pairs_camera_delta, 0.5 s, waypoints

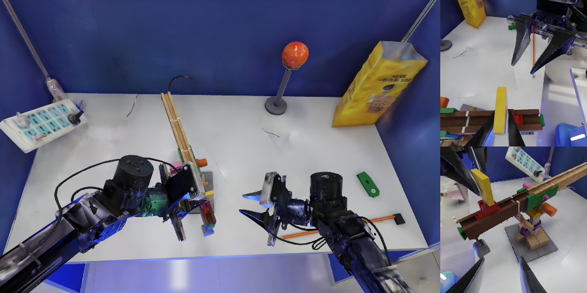R 59 136 691, -92 -4 39, 27 -79 55, 34. L -42 114 655, 77 5 63, 32 83 -46, 8. Camera 853, 8 -54 -84

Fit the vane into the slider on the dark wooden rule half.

R: position x=+72 y=-75 z=+71 rotation rx=-6.9 ry=+19.3 rz=+6.6 grip=+14 | L: position x=-6 y=+0 z=-3 rotation rx=+0.1 ry=+0.2 rz=+0.2 grip=+12
